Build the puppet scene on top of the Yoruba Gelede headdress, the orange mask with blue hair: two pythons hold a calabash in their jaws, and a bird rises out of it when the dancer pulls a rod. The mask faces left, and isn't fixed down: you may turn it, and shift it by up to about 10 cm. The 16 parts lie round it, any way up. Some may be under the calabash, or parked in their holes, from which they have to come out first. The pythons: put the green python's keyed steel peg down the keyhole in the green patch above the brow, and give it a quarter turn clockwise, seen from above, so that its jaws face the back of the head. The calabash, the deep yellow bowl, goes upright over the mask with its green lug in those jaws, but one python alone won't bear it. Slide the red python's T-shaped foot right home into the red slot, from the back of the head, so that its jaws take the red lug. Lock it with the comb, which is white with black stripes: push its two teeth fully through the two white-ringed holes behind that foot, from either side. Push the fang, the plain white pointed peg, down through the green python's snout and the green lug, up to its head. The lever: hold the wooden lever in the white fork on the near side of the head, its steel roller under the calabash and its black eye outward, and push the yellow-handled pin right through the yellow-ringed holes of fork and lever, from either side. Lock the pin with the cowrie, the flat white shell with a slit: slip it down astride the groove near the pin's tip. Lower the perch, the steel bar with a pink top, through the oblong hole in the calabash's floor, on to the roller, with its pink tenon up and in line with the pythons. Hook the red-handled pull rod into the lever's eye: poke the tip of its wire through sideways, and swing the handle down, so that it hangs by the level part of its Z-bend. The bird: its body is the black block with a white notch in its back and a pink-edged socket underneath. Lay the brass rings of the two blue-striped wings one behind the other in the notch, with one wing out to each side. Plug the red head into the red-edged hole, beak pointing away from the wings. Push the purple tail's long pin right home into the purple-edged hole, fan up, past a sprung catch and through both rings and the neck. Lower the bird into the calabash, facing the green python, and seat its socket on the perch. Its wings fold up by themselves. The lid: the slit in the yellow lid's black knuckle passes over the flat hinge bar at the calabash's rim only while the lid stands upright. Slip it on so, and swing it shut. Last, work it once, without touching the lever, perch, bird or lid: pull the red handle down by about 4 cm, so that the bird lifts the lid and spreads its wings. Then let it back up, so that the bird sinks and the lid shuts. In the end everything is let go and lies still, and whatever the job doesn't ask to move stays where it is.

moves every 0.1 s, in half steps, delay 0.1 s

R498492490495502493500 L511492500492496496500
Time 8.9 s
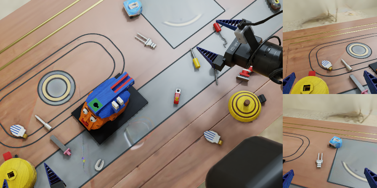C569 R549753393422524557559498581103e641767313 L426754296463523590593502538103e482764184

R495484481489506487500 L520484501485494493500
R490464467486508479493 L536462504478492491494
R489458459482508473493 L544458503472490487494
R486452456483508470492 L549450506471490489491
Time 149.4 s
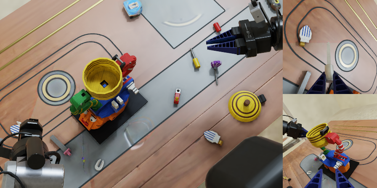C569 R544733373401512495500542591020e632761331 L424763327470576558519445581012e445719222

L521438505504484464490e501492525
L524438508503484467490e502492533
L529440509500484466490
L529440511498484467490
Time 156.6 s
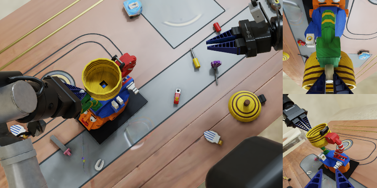C569 R544733373401512495500542591020e632761331 L464744344539585536431501573012e459703261

L499502498501500502514
L499502498501500502508
L499502498500500500506
hold
hold
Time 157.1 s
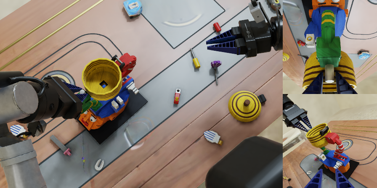C569 R544733373401512495500542591020e632761331 L464744344539585536431500573021e459703260

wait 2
L494492496
L490480491
L484462486
L481450483
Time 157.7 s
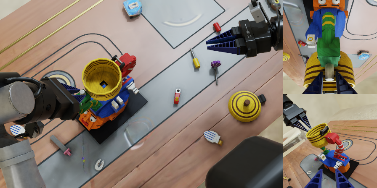C569 R544733373401512495500542591020e632761331 L463742343539585535431501573021e459702260

L486466490
L496486499
hold
hold
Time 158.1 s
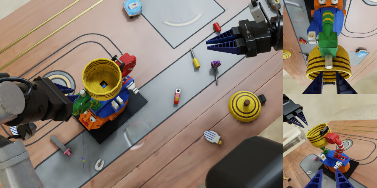C569 R544733373401512495500542591020e632761331 L460737341539585536431501572021e460699260

hold
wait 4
R494504489504500492500 L494488479500500506500
R486508479508498487500 L489476457502498512500
R478512470510496481500 L483470442505498515500
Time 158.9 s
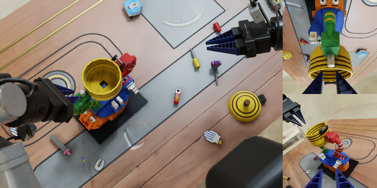C569 R543734372401515495502540591020e633760332 L460735338536586536431499572021e458698257

R476512468511496479500 L486470437504500518500
R476510468513494478500 L486468437504500518500
R486506479508496487500 L491480463504500511500
R486508479508496487500 L491482463503498509500
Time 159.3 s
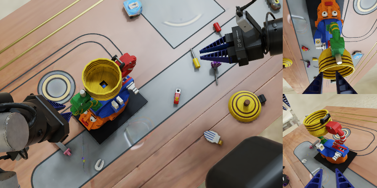C569 R539736367404529494504533594020e634756335 L457729327526588539431489571021e452695241

R482512475508496482500 L485476448503496514500
R477512466511496479500 L481464437504496518500e496472425
R486508479508498487500 L491480463502500512500e500478453
R483508476508496487505 L490480461502500512500
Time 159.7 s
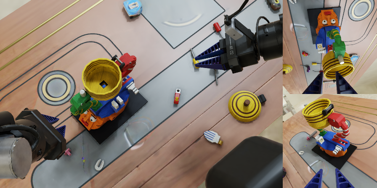C569 R536738362409540494506527596020e634751339 L454724317517589542431481570021e450692230

R479514471510494481505 L487474447503498514500
R476514464513492478500 L483462436506496517500
R485508478508496487500 L491478463504498511500
R482510475508494487500 L490478461504498511500
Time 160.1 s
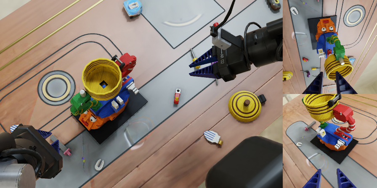C569 R532740357414551495506520598024e632745344 L451719308508589544432473568021e451689220

R475516466509492484500 L485472448503498514500
R470518458512488481500 L481462437504498518500
R482512473509492488500e490466519 L491478463504500511500
R478514468510490486500e481460524 L498492488
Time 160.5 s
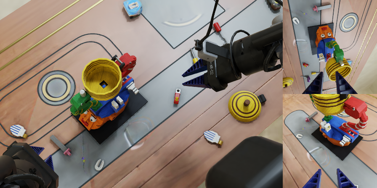C569 R527742351420560494503514599024e628739349 L449713298500589546434465567021e452688212

R468522452511488479500
R469518456513488483500
R470520458512486485507
R465526451511484483507
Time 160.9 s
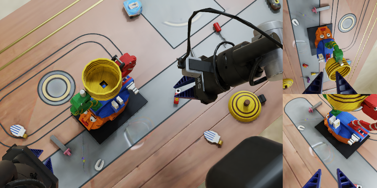C569 R522746344428569493497506600026e621731354 L449713297499588547435464567021e453687210

R463526445512484485500
R462526448510482488500
R461528444510480488500
R458530443509482488500 Le505490496
